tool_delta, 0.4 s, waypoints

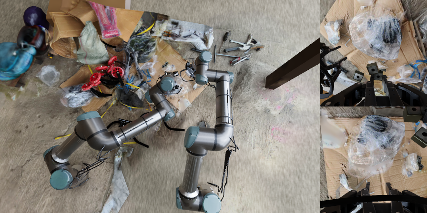R 220 1235 598, -16 98 11, -62 -19 77, 41. L 64 1162 563, 8 80 60, -95 25 -20, 23. Camera 1344, 0 96 27, 100 0 0

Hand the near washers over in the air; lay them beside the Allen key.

R563536443464534560501 L500500500500500500477
